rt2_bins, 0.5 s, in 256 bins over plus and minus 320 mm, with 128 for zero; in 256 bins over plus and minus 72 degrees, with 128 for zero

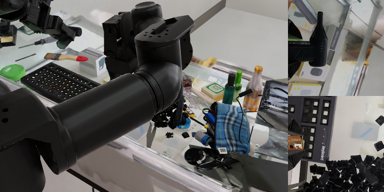R 496 -38 59, 1 0 -100, 10 -100 0, 26. L 696 393 50, 68 7 -73, 26 -96 14, 39. Camera -152 -551 667, 67 45 -59, 56 -83 0

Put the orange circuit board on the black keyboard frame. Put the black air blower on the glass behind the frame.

0 130 148 115 128 128 128 255 145 127 116 128 128 128 255
